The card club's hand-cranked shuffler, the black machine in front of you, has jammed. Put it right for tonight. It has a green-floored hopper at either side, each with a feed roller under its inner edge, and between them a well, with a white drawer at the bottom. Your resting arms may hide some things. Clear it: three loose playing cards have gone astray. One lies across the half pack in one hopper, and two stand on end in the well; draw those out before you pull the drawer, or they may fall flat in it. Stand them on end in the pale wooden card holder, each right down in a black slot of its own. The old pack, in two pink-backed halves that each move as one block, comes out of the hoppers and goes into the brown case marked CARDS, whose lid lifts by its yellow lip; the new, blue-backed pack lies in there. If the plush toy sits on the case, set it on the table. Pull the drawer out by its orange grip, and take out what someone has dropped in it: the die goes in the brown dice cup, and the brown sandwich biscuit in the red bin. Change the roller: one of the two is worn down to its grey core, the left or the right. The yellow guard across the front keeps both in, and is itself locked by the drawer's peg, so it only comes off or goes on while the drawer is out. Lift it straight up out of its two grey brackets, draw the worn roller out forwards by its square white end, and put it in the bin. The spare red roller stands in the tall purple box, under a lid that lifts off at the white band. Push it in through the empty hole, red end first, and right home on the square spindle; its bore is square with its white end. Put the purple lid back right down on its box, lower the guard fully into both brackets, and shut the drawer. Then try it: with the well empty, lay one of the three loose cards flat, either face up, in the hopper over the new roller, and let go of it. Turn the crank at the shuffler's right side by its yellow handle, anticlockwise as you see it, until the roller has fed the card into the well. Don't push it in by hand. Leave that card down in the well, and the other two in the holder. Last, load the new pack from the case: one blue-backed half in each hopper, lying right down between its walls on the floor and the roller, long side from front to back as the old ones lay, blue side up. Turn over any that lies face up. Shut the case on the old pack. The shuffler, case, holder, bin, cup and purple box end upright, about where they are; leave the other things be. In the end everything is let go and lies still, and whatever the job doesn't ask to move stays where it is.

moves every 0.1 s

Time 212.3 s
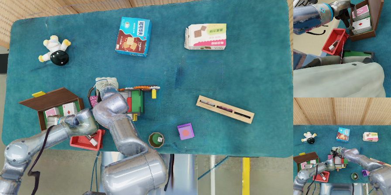C578 R411686270439554442469551580000e478588226 L360711251496584554400501491071e381624226

R499508501500499499500
R500508501
R500505501
R500503500
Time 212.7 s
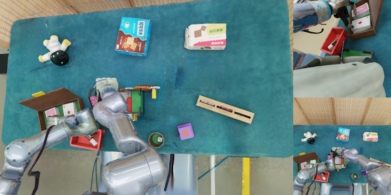C578 R411688270440555442469551580000e477590227 L360711251496584554400501491071e381624226

hold
hold
hold
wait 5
R501505496499500500500
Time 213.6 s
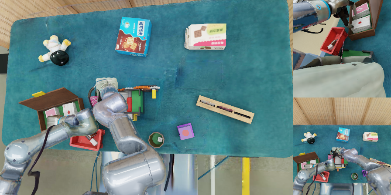C578 R411688270440555442469551580000e477590227 L360711251496584554400501491071e381624226

R501509492498501500500
R501512492
R501512495
R501511498
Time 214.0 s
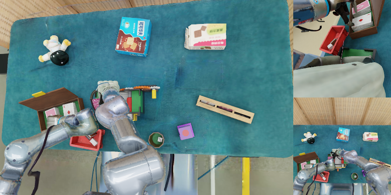C578 R411693267440554441469552579000e477592227 L360711251496584554400501491071e381624226

R501511500
R501507500500500500516
R501503499499499500516
R501502499499499499509
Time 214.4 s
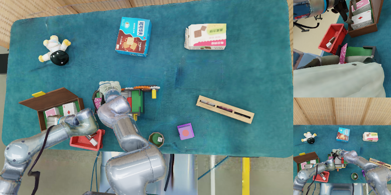C578 R411695268440554441469553579010e477595227 L360711251496584554400501491071e381624226

hold
hold
hold
R501499501500500500514
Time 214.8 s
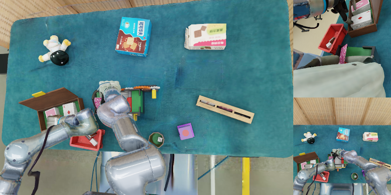C578 R411695268440554441469553579013e477595227 L360711251496584554400501491071e381624226

R502498503500500500514
R501501505500500500520
R499503507500501500515
R498506503500500500519
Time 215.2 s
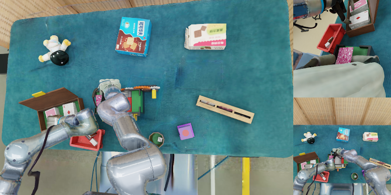C578 R411695270440554441469552579034e477597228 L360711251496584554400501491071e381624226

R498508501500500500515
R499502504499500500509
R499496506
R499492508
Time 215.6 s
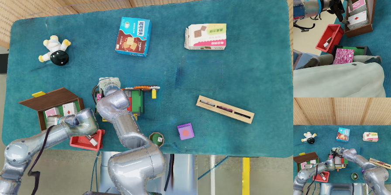C578 R411695272440554441469553579043e476599228 L360711251496584554400501491071e381624226

R499490508
R499486508
R499483509
R499488506
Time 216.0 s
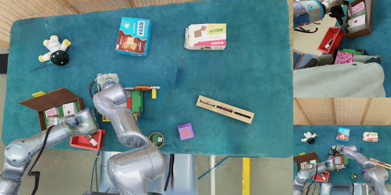C578 R411690275440554441469553579043e476598228 L360711251496584554400501491071e381624226

R499494503
hold
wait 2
R505490503503497498505
R511481506506494495505
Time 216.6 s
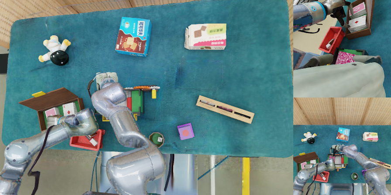C578 R412687276443556440468552579044e477596227 L360711251496584554400501491071e381624226

R520487513509491492506
R525499515511488490506
R527505514511488489507
R528504516511489490506
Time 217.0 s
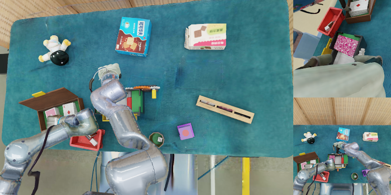C578 R421686281463572442461544581048e478592227 L360711251496584554400501491071e381624226

R527504515511489490507
R528504515511489489506
R527504515511488489507
R526504515511488490506
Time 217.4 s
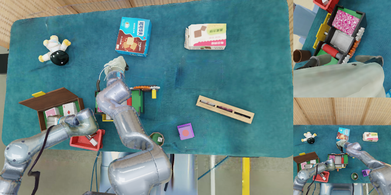C578 R432688287485585450453538579053e480591227 L360711251496584554400501491071e381624226

R526504514511488490507
R526503513511488490506
R525502512511487490507
R525502512510487489506
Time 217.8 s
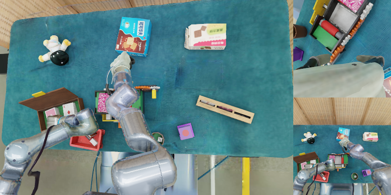C578 R442689292507593463443534575058e482588227 L360711251496584554400501491071e381624226

R524502511510487490507
R523501510510486490506
R522501509509486490507
R520500508509486490507
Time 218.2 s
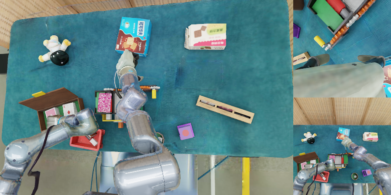C578 R451690296527594480433533567063e484586227 L360711251496584554400501491071e381624226

R520500506508486490508
R518498506508485490506
R516497505508485491507
R517498503507484490506
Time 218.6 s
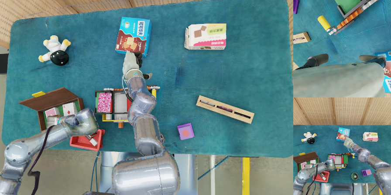C578 R459689297543590498425537555068e484584226 L360711251496584554400501491071e381624226

R514497503507484490507
R515497502506485490507
R514498499506484490508e506496499
R512497499506483491506
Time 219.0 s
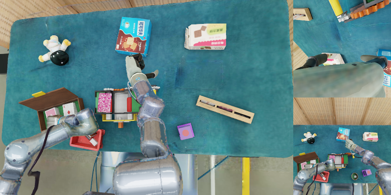C578 R464688298554582519419544539074e486582226 L360711251496584554400501491071e381624226

R514499495504486493507
R514498495505484492507
R512499492504483492508
R511499490504483492506
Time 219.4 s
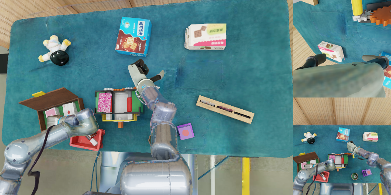C578 R469687295556573538418552522080e490580225 L360711251496584554400501491071e381624226

R511499488504483493508
R511500486503483494507
R510500483502482494508
R508500480502482494507
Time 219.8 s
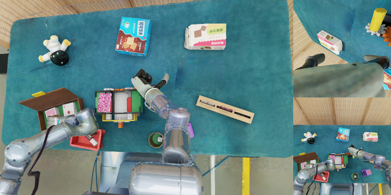C578 R472687288551566556420560502086e494578224 L360711251496584554400501491071e381624226

R507501478502482494508
R507502476500482495507
R507502474500482495508
R506501474501482495507
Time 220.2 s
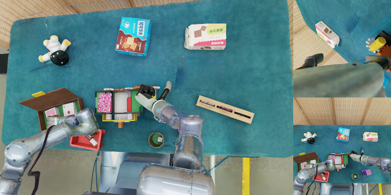C578 R474688278538561569427566482093e497576223 L360711251496584554400501491071e381624226

R504501484500490497505
R504501488500491498505
R504501486500489497505
R505502485499489497500
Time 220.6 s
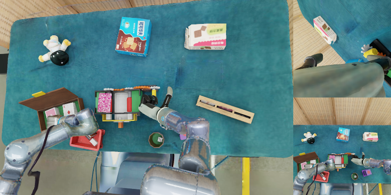C578 R476688272530560574433569471095e498575223 L360711251496584554400501491071e381624226

R503501490500493498500
R503503499501496499500
R504506503500498499500
R504507503500497499500
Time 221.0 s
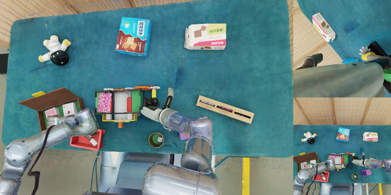C578 R477689272526559576436570467095e499576223 L360711251496584554400501491071e381624226

R503506502500497499500
R504506503499497499500
R503507503500497499500
R503505501
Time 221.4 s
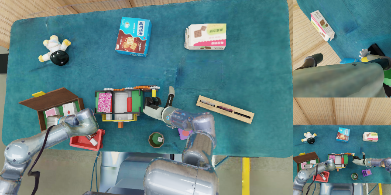C578 R478691273524559577439571465095e498579224 L360711251496584554400501491071e381624226

R502503500
hold
hold
hold
R502506506
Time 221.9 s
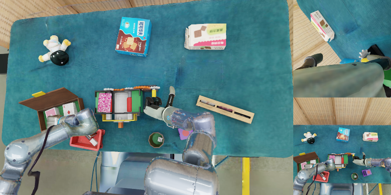C578 R478692273524559578439571465095e499580225 L360711251496584554400501491072e381624226

R504511513
R502509511
R498504507
R493498504
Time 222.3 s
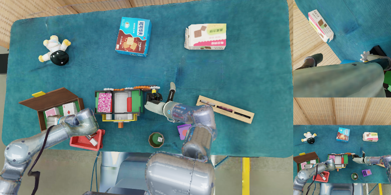C578 R478695277524559577439571465095e498584226 L360711251496584554400501491072e381624226

R490495501
R487496500
R486497500
R486500501
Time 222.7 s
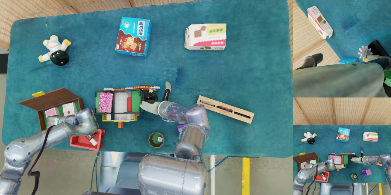C578 R474694278524558578439571465095e495582226 L360711251496584554400501491072e381624226

R486504500
R487507499
R488508499
R491509500
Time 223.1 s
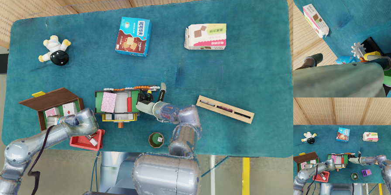C578 R469696277524559577439571465095e493584227 L360711251496584554400501491072e381624226

R492510500
R495512501
R498514500
R501513500
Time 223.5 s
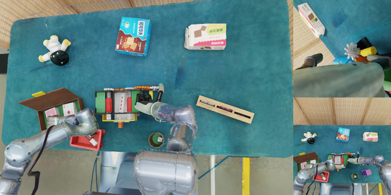C578 R467701277523559578439571465096e492588228 L360711251496584554400501491072e381624226

R503512500
R503508501
R505506501
R505506501
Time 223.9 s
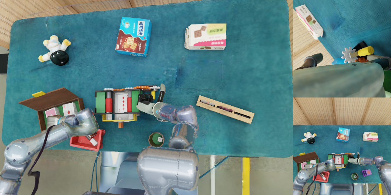C578 R468704278523559577439571465096e493591228 L360711251496584554400501491072e381624226

R505506500
R504504500
R504503500
R506504500
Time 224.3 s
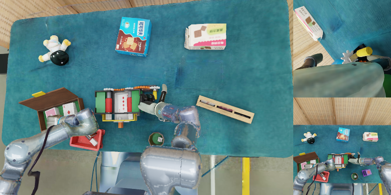C578 R470706278523559577439571465096e494593228 L360711251496584554400501491072e381624226

R507505500
R506503500
R503501500
hold
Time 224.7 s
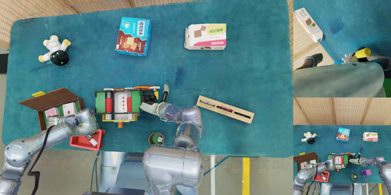C578 R471707277524559577439571465096e495594229 L360711251496584554400501491072e381624226

hold
hold
R496491491499500500500 L500508500
R491482482 L501516500
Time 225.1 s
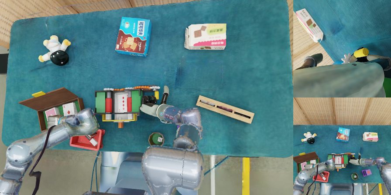C578 R471705274523559577439571464096e495592228 L360713251496584554400501491072e382625225

R494477487497505508496 L501517500
R501477494494511514500 L501515500
R508479498493512514500 L500508500501500501466
R507481498493511514500 L501503500501500500466
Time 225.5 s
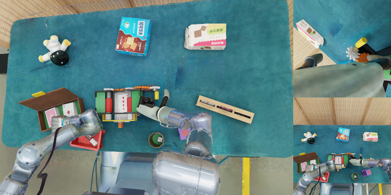C578 R471696271522570568423555468096e501586226 L360718250496584554400501491056e385629223

R508482500494511514500 L500500501501500500488
R507482501494512514500 L500500501500500500489
R507482501494512515500 L500500501500500500489
R506481502494511515500
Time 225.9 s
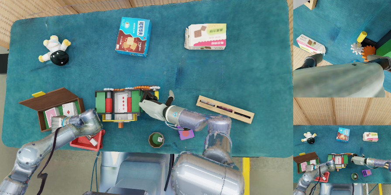C578 R474690271517581557409535478096e509586224 L360718250496584554400501490057e385629223

R507481502494512514495 L501486501
R507480501494512515495 L502471501
R506484501495510513500 L510468501498501496490
R505487502496508510500 L522473501496503493490
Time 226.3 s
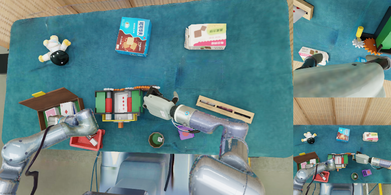C578 R477683271509588547402515491093e516586222 L364708251500585553400505492057e381621227

R504487502496508510500 L526475502496503492490
R504487502496508510500 L528478502496503491490
R504488501496508509500 L529479502495503490490
R503488502496507509500 L530480502495503490490
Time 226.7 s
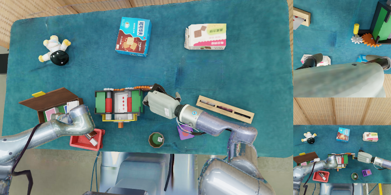C578 R479679271502592540400502501093e519587220 L376699251514587547402518497057e379612229

R502492501497505506500 L519486502498502494490
R502492502497506507500 L520487504499504492490
R502490501495508510500 L527485505498506488490
R503491501495507509500 L526485506499505488490
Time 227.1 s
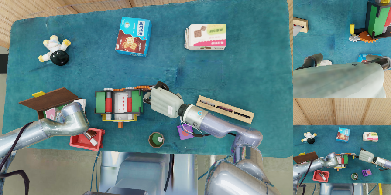C578 R480676271495594534401491511093e522587219 L385693253529586543405531502057e377606230

R502491501494509510495 L526486508501506487490
R502489501492511513495 L529486511502509484490
R502492501495507508500 L517491507501506490490
R502494501495506508500 L515493508502505490490
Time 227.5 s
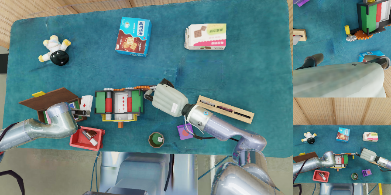C578 R481673271485595526405479524088e524588217 L395689256547578541412547513057e371601230

R500492500492509512500 L522492510503508486490
R501492500491511513500 L523491514505509484490
R499493499490511514500 L522492515506509484490
R500494501490511513500 L520493515506510484490
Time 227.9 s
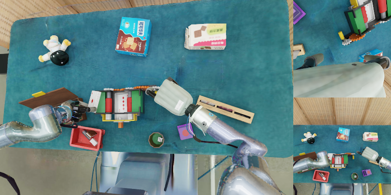C578 R481670270470594516415467541088e527589216 L404686261569562537428564527057e362599229

R499495501490510513500 L520493515507510483490
R498496500490510513500e508503494 L519494515507509484490
R498497499489510513500e508503495 L519495513507510485490
R498498499488510513495 L520496512508510485490
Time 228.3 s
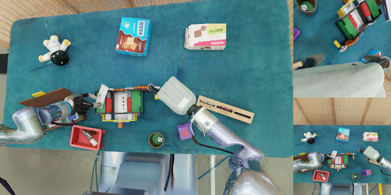C578 R480669270454589506430460559086e529591215 L413684267586541530449574544057e351601226

R498498501489510513495 L520496511508510485490
R496500500489509513500 L520497508509511486490
R495501499488509512500 L520498507510511486490
R495502499488509512500 L521500504510511487490
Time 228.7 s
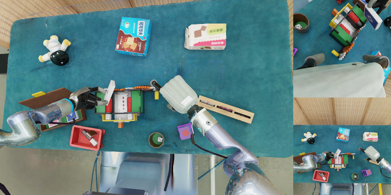C578 R479669269439579498446460574083e530592214 L421683270596519519473575561057e343608221

R495502499488509513500 L521500503510511488490
R495503499487509513500 L522501500511512489490
R494504499487508513500 L521502499512511489490
R493505499488508513500 L521504495512512491490
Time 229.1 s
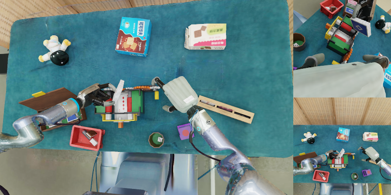C578 R477670269424565494463466586083e531594214 L430683270600502503496566575057e339617216

R493505498487508512500 L521504494513512491490
R493505498487508512495 L520504493514511492490
R492506499487508513495 L518506492514510493490
R491507498487508513500 L511504495508506496490
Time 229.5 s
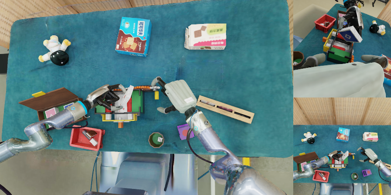C578 R474672268414550492477476594078e531596214 L437685267599493488514550585057e338626212

R492507498487507512500 L503502499
R492507498487507513500
R492507498487508513500
R491507498486508513500
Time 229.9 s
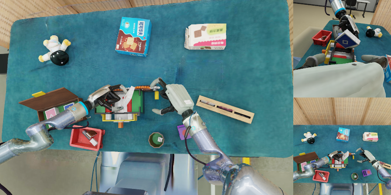C578 R470676268405529495493494600078e531600215 L438685267599492486515549586057e338627211

R491507498486507513500
R491507498487507512500
R491507497487507512500
R491507498487507513500e503509497
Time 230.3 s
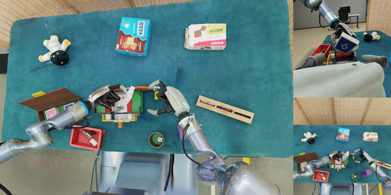C578 R467678267401511501502513599078e531602215 L438686267599492487515549586057e338627211

R491508498487507513500e503509497
R491507497486508513495
R491507497486507513495
R491507498487507513500
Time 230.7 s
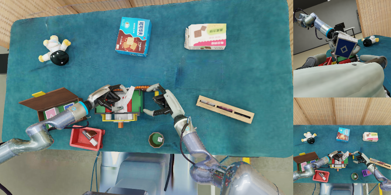C578 R463681266401492511508533594073e531606215 L438686267599493487515549586057e338627211

R492507498487507512500
R491506498487507512500
R489507498487507513500
R488504499491505509500
